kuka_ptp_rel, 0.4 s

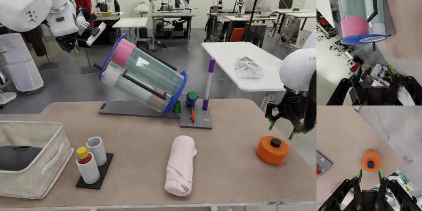R joints -1 -30 -7 -151 -4 122 42, 370 -468 127, 0 0 -100, -72 -69 0, 60. L joints -8 -19 -9 -122 23 143 83, 590 247 394, 70 5 -72, -66 45 -60, 86. Camera -94 -39 568, 82 1 -57, 0 -100 -2

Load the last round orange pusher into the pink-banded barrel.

R: PTP_REL {A1 -0.37, A2 2.09, A3 -0.41, A4 -1.99, A5 -0.15, A6 4.06, A7 -1.01}
R: GRIP(60.0)
L: GRIP(86.4)
